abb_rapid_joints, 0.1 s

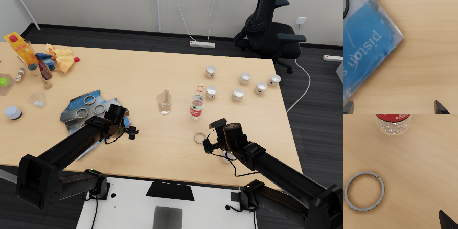R joints 32 55 24 -11 5 0, 248 -171 66, 63 30 -71, 46 -89 3, 87. L joints -16 65 37 -35 -6 -12, 251 246 54, 43 -3 -90, -6 -100 0, 72. Camera -158 1 867, 54 3 -84, 6 -100 1
T_ROB_R: MoveAbsJ [32.5,55.3,24.0,-11.4,5.5,-0.2], vmax, fine, tool0;
T_ROB_R: g_MoveTo 87.3;
T_ROB_L: MoveAbsJ [-16.4,64.8,36.8,-34.8,-6.3,-11.9], vmax, fine, tool0;
T_ROB_L: g_MoveTo 71.9;

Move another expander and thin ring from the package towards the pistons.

T_ROB_R: MoveAbsJ [34.1,61.5,28.1,-14.1,4.4,-0.1], vmax, fine, tool0;
T_ROB_L: MoveAbsJ [-7.5,62.4,35.8,-35.8,-4.1,-8.0], vmax, fine, tool0;
T_ROB_L: g_MoveTo 72.3;
